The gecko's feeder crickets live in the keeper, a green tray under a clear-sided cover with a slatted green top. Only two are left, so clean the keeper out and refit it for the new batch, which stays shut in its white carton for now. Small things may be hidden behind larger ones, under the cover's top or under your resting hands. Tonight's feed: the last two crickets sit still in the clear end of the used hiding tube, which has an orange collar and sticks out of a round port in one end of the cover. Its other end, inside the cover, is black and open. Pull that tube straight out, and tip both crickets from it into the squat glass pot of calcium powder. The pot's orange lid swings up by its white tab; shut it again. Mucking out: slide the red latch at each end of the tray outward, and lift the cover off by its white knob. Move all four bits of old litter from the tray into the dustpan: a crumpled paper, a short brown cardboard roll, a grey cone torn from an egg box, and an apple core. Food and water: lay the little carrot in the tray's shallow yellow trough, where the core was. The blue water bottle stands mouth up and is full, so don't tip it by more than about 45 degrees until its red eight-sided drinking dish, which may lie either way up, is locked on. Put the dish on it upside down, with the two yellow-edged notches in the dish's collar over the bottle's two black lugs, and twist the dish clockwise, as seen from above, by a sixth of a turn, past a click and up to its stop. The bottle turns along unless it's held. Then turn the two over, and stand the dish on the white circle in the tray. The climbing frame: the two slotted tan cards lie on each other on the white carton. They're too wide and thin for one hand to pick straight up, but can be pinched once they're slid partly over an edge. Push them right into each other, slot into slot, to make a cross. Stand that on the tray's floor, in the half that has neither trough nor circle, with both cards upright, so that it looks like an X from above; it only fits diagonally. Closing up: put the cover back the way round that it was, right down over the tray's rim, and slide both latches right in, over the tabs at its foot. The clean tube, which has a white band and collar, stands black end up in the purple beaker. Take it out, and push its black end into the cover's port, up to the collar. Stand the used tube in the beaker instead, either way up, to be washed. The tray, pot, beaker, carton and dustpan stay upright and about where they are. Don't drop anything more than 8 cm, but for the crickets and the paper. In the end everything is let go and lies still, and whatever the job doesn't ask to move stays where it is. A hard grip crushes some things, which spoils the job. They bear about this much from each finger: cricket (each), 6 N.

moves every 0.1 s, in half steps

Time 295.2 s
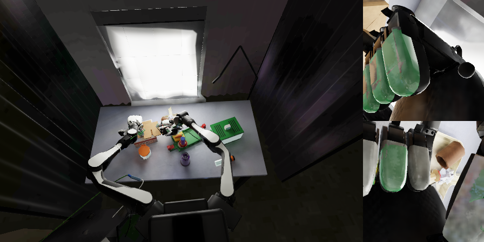C559 R459796412417514554482402499040 L425793404538592508475502597047

R486500495
R486500497
R488500497
R488500497
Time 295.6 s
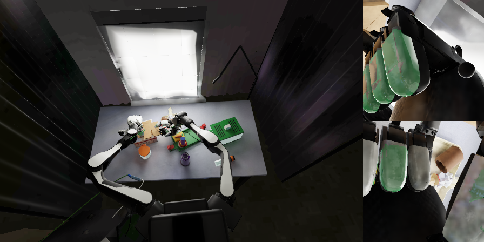C559 R457796412417514554482402499040 L425793404538592508475502597047

R486500497
R486502497
R486502497
R486502497
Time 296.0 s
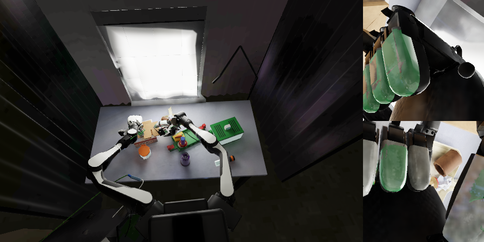C559 R455796411417514554482402499040 L425793404538592508475502597047

R486500497
R490500497500500502461
R494498498500500502461
R498500500500500500475
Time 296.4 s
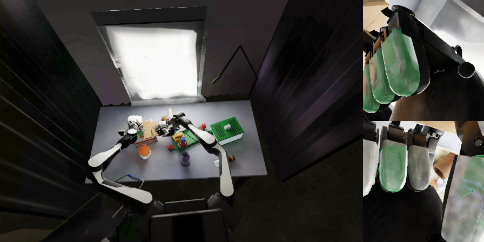C559 R453797411417514554483402499007 L425793404538592508475502597047

hold
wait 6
R504488500502502504496
R510478503502502506496
R516472505501502508496 L500500500
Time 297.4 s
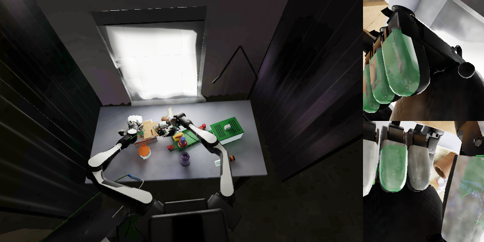C559 R454796410417513555484401499007 L425793404538592508475502597047

R519468510501504510496
R521466512503504510496
R521466512503504508496
R517472509504504506496
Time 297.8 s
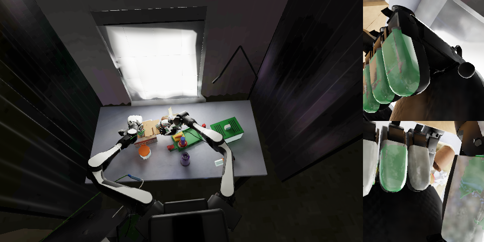C559 R457790412418508557489401498007 L425793404538592508475502597047

R517472507503506510496
R518472505501506512496
R522470504501506514496
R524470506501508514496
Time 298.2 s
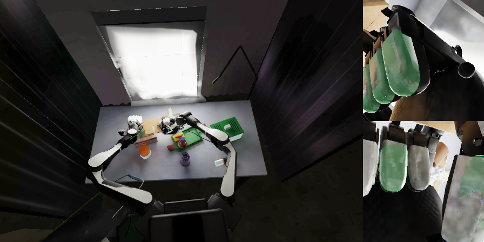C559 R459785412420501559497400497007 L425793404538592508475502597047

R524472506503508514496
R522472506501510516496
R522470506501512518496
R522472504501512516496
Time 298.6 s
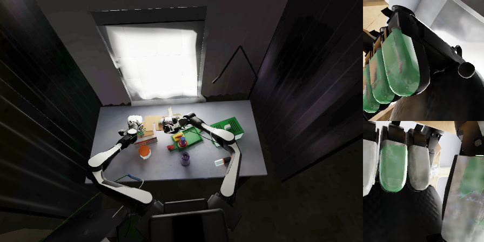C559 R461780413423493564507400497007 L425793404538592508475502597047

R522472504501512516496
R516480503501508512496
R516480503499510514496
R518476503497512518496
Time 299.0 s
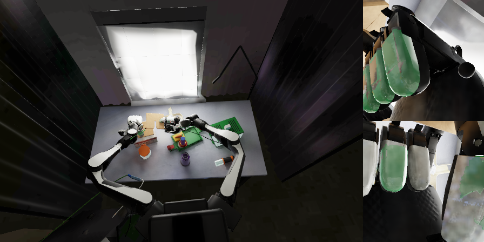C559 R463776413429486569516401496007 L425793404538592508475502597047

R520472502496514520496
R518480503499512514496
R518480503499514516496
R518476501496518522496
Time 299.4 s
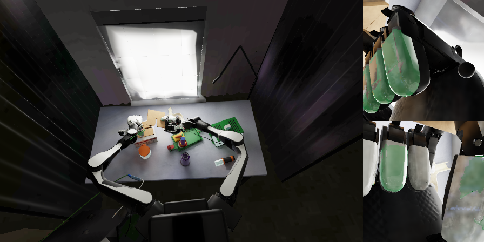C559 R466771414439479576529404496007 L425793404538592508475502597047

R518476499494516522496
R520478498494518524496
R522476502492524525496
R516484499495516518496
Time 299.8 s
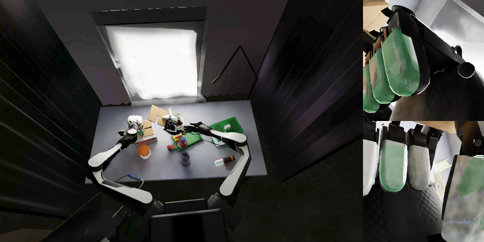C559 R469766414453474584543410496007 L425793404538592508475502597047

R514484495494516520496
R518482499490522525496
R520482496488526529496
R519484493486526529496
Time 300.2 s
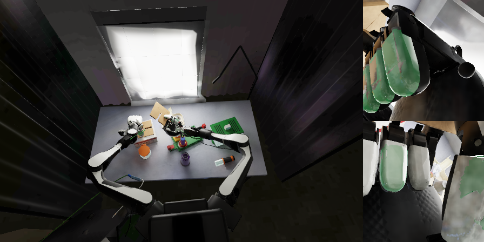C559 R472763414471474592557418495007 L425793404538592508475502597047

R515486491486524529496
R513488491486524529496
R513492491486524529496
R513496491484526529496
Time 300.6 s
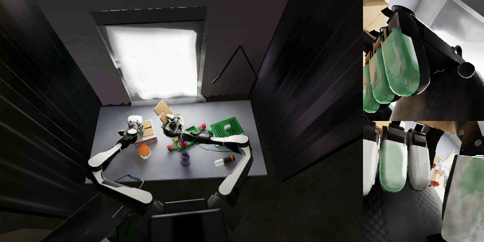C559 R475761414492481598571430492007 L425793404538592508475502597047

R511498489484526529496
R509500487482524529496
R507500487484524529496
R509502489484526527496
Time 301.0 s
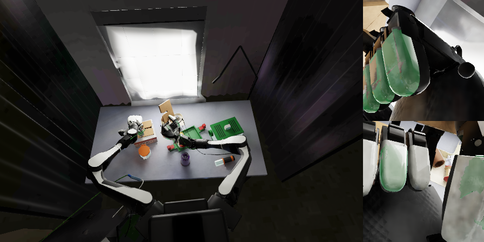C559 R478761412513492599581443485007 L425793404538592508475502597047

R507504490486520521496 L510494501
R503504488491514515496 L520488504
R503504492493512513496 L528482504
R504504494491512513496 L532480506502500496500
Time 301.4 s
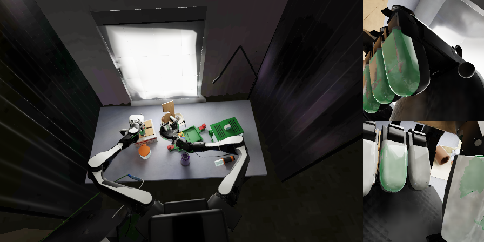C559 R479762411524501597585452480007 L429792404538592507475503597047

R502502494493508510496 L524484506
R500502494495508508496 L521490510
R502502494495508508496 L523494514
R504504494495510510496 L529496516
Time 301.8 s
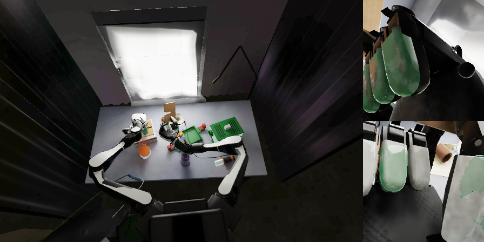C559 R480762411529507595587456477007 L434790406539592508475502597047

R502504494495510508496 L531496518
R502506494493510508496 L529496518
R502504494493508510496 L527496518
R500502496498504506496 L519498514
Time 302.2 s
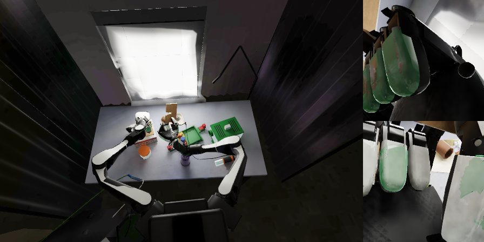C559 R481764410534512593587459473007 L439790409540591508476502597047

R502502496498506504496 L519500514500500498500
R504502498498508506496 L519502516
R506504498495510508496 L523504520
R504504496495510508496 L527504520
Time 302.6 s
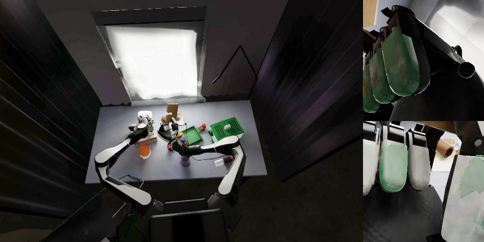C559 R482764410539516591587462470007 L443790411540591508476503597047

R504504496495510508496 L529504518
R504504496495510508496 L529504518
R504504498496508506496 L527504516
R508512495493516511496 L515502511
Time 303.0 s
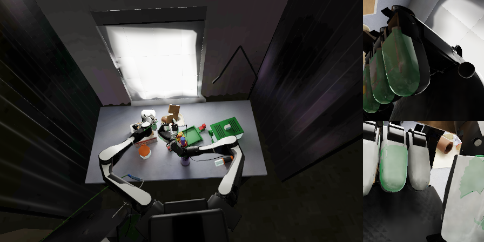C559 R483766409544521587587465465007 L448791414541591507476503597047

R515516493491526517496 L506500506
R509514493493520513496 L498500504
R503514490493516510496 L494498502
R509518491493518508496 L494498502
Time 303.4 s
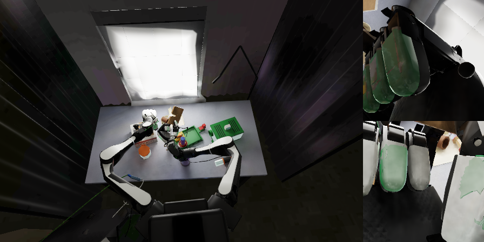C559 R486769408553530579584470455007 L449791414541591507476503597047

R513522491493522510496 L494498502
R509518493495516508496 L496498502
R507518492496514504496 L496498502
R509520493496514504496
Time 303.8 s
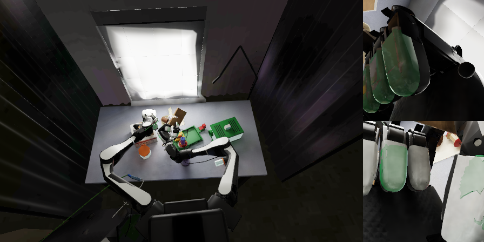C559 R488773407560536571580472447007 L449791415541591507476503597047

R510520495496516504496
R510520495498514502496
R508518495498514502496
R506516494498512502496
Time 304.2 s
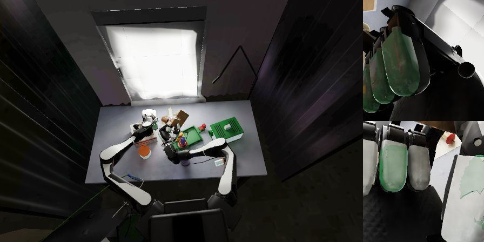C559 R490776406566538565575472440007 L448791415541591508476503597047

R506514494498510502496
R506512494500508500496
R508512495500508500496
R506512496498506500496
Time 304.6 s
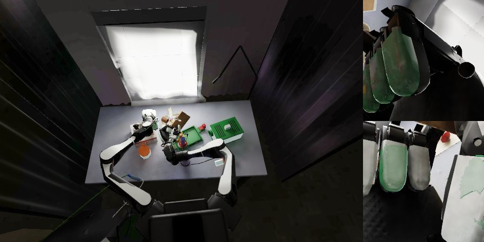C559 R491778405569539561572472437007 L448791415541591508476503597047

R506510496498506500496
R506508496500506500496
R506508496500506500496
R506510496500506500496
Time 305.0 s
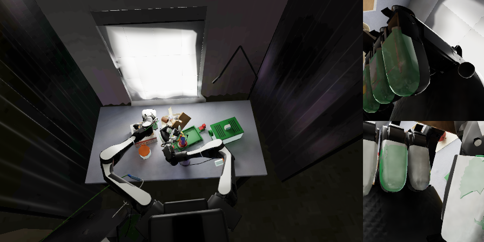C559 R492780405571540558570472434007 L448791415541591508476503597047

R506508498500506500496
R506510496500506500496
R506510496498506500496
R506510496498506500496
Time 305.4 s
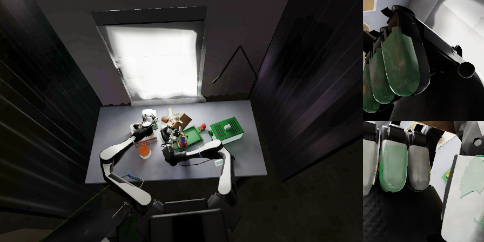C559 R493782404573540555567471432007 L448791415541591508476503597047

R506508498500506500496
R506508498500506500496
R504506498
R502502498
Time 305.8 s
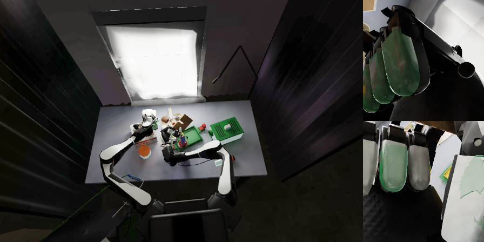C559 R493783404574540553565471430007 L448791415541591508476503597047

hold
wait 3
L496518498502500498500
L494536498
L475534488
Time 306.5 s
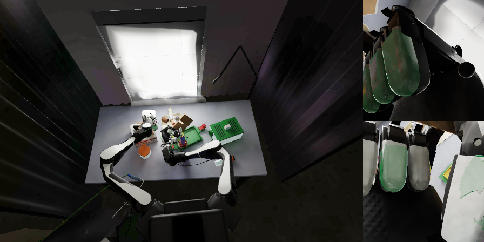C559 R494783404575540553565471430007 L448794415542590509475502597047

L459518485
L457506485
L447498486
L443500484
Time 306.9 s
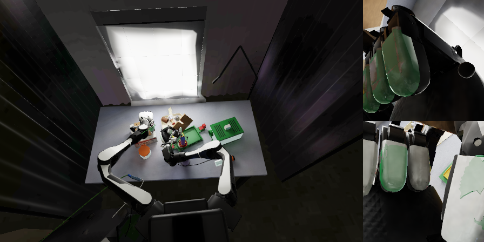C559 R494783404575540553565471430007 L442795413543590508476502597047

L441500483
L443502482
L445502482
L447502482
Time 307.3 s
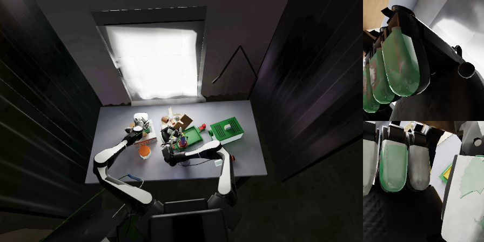C559 R494783404575540553565471430007 L435795411543590509476502597047

L445500482
L453468484496490498500
L459434485493482491500
L467426489494474479500
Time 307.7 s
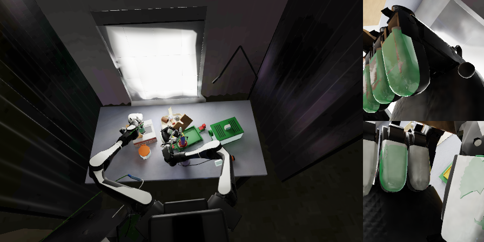C559 R494783404575540553565471430007 L427790407545589507470508595047

L465434491496472472500
L459458487492470471500
L451472486492468473500
L447482486490468473500
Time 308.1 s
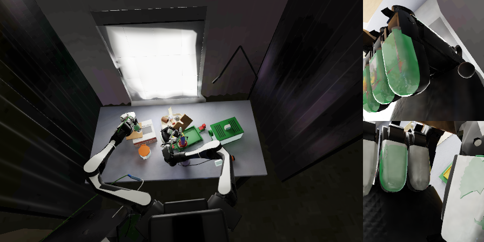C559 R494783404575540553565471430007 L423783404560579511457521588047

L447490484490468473500
L447494486490468473500
L447498486490470473500
L447502486488468475500
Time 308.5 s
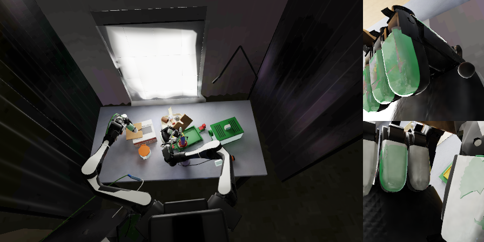C559 R494783404575540553565471430007 L416782401572567518447537576047

L447504486488468475500
L451508486488470475500
L453510484488470475500
L455512484488470475495
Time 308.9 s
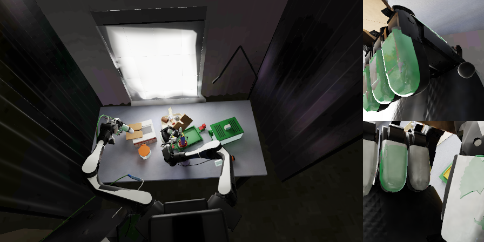C559 R494783404575540553565471430007 L410783399579555527443552563047

L457514485488470475495
L457516485486470477495
L457518485486470477500
L463522485486472475500
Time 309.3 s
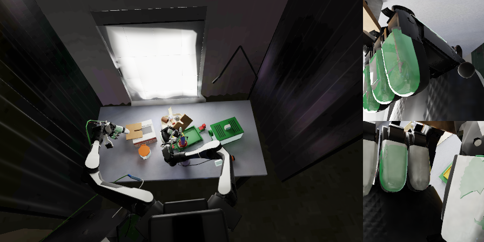C559 R494783404575540553565471430007 L403784397582539541444570545042

L465526483486472477500
L467528481484472477500
L471530480484472477500
L474532478484472477500
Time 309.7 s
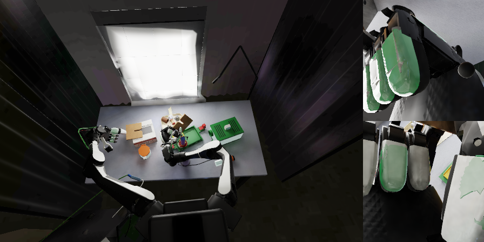C559 R494783404575540553565471430007 L398786395579526555452583529042

L478534476484474477500
L482534475482474475500
L486534475482474475500
L492536473484474475500
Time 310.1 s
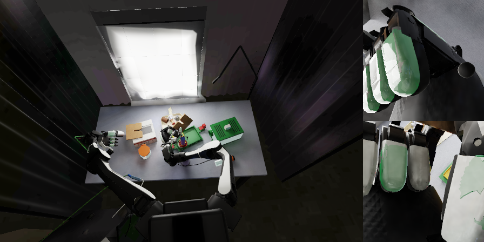C559 R494783404575540553565471430007 L396789393572517568465593515042

L498536474484474475500
L506536472484476475500
L510532475486480477500
L512526479489484481500
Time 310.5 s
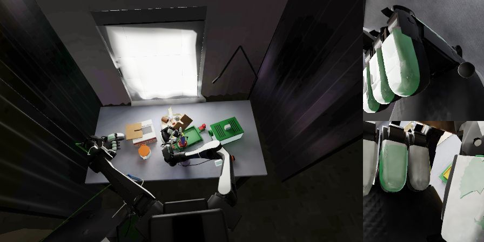C559 R494783404575540553565471430007 L396793390562511577479598503042

L514524479489488485500
L513520483491488487500
L515516485493488487500
L513514487493488487500
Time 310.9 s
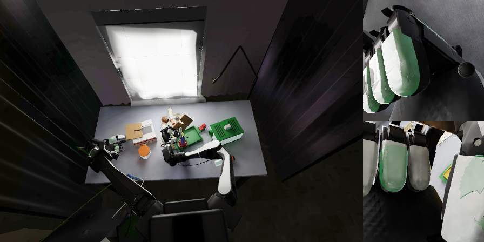C559 R494783404575540553565471430007 L398796388556509582488599497042

L511514487493490487500
L507508490496494494500
L505508492
L504506494
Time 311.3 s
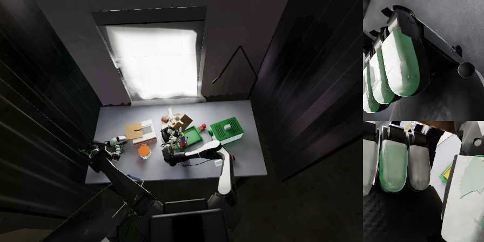C559 R494783404575540553565471430007 L400797387554508584492600495042

L500504498
hold
hold
L509502511
L514502521498502500500
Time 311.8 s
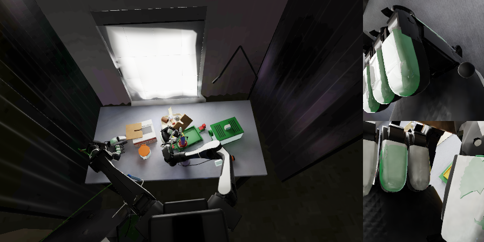C559 R494783404575540553565471430007 L400798387554510584491599494042

L518500529
L512498523
L513500517
L513504511
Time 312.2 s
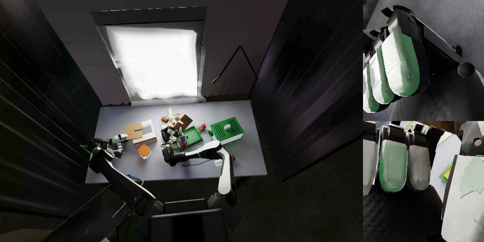C559 R494783404575540553565471430007 L402798391554510584492599494042

L517504511
L515502511
L515502511502502500500
L517502511
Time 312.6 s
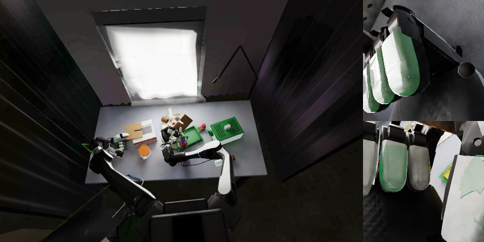C559 R494783404575540553565471430007 L404798393555509583491599495042

L513502507500500498460
L508502503500500498460
L504504500500500498474
L504504500500500498494
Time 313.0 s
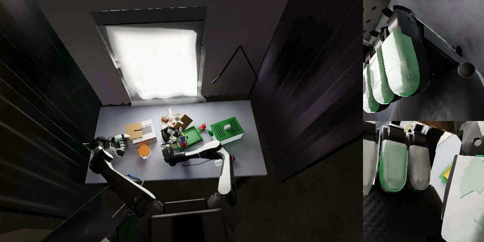C559 R494783404575540553565471430007 L405798394554509583492600495007

L504504498
hold
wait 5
L506474506508506505497
L513448511517512507497
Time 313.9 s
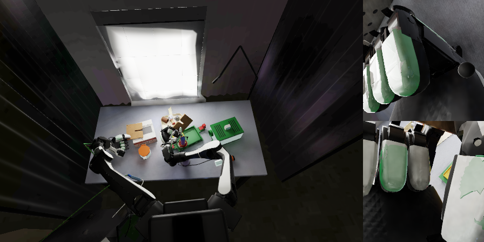C559 R494783404575540553565471430007 L406798394556508583491600496007

L521438520525514508497
L520436526531514508497
L522444528535514511497
L526452524533516511497
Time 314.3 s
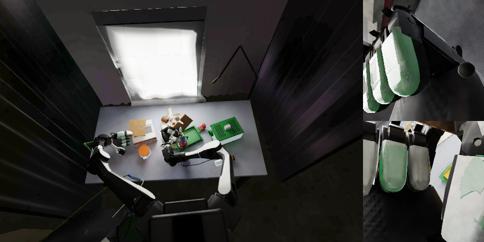C559 R494783404575540553565471430007 L413789397568496574485597519007

L528458524533516511497
L528458524533516509497
L526458524533516509497
L526458522533516509497
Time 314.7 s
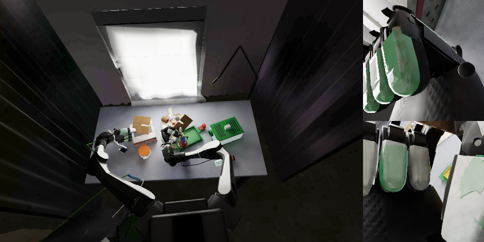C559 R494783404575540553565471430007 L419782400578486561482589543007

L526458522533516509497
L527460520531516508497
L529460518531516508497
L533460517532516506497
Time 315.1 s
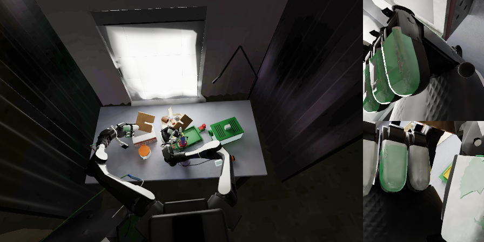C559 R494783404575540553565471430007 L425777403586481546483575563007

L533460517534518507497
L529458516534518507497
L529458516534518507497
L531460516534518507497
